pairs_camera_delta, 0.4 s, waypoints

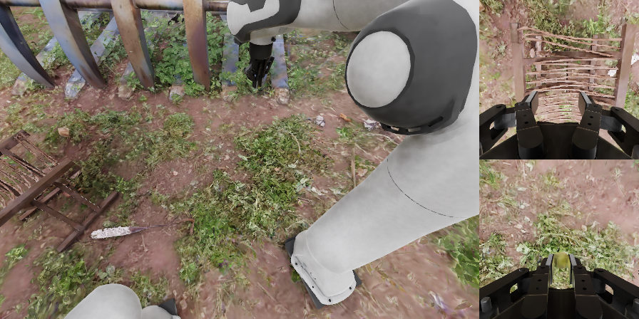R 68 -291 738, 0 55 83, 74 -56 37, 18. L -735 -55 491, 0 55 83, 87 41 -28, 52. Camera 802, 0 -55 -83

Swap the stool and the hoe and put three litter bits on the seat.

R: position x=+0 y=+0 z=+0 rotation rx=-0.1 ry=-0.2 rz=-0.5 grip=-18 | L: position x=-32 y=-6 z=+6 rotation rx=-0.2 ry=-1.1 rz=-1.2 grip=+1
